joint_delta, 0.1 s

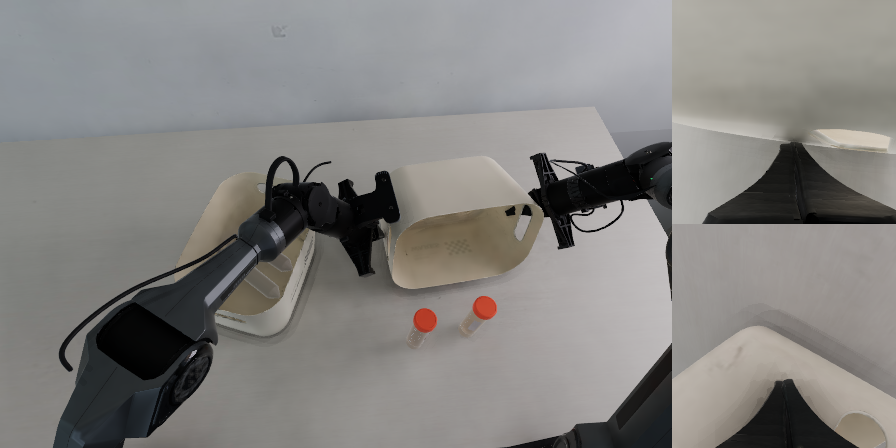R joints -32 121 -80 43 62 25, 405 -398 85, 31 49 -81, -92 -7 -39, 0. L joints -41 138 -114 -27 43 67, 401 -136 87, 16 -56 -81, -98 -2 -18, 0. Camera 46 -1 733, 51 -9 -85, -18 -98 0

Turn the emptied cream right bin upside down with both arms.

R492495490515490510500 L512497482491538497500
